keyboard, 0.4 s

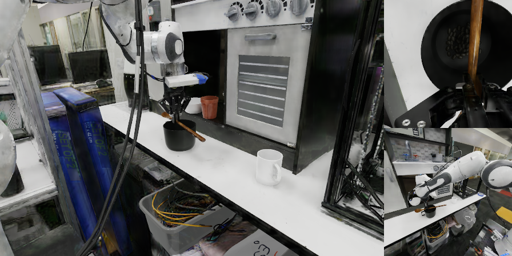R -73 296 865, 1 100 -1, -89 0 -46, 11. Camera 398, -1 36 93, 100 3 0

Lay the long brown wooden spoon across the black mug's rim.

> r1 x11
